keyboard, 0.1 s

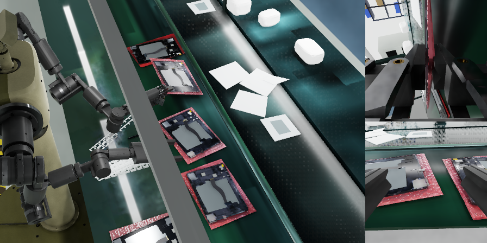R -16 1419 1226, 90 29 33, 34 1 -94, 78. L -62 1424 1604, 61 27 74, -30 95 -10, 6. Base. Head 0 47. Camera 1486, 0 71 70, 100 0 0

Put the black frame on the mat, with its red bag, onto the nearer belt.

L> d1 f2 j1 x6
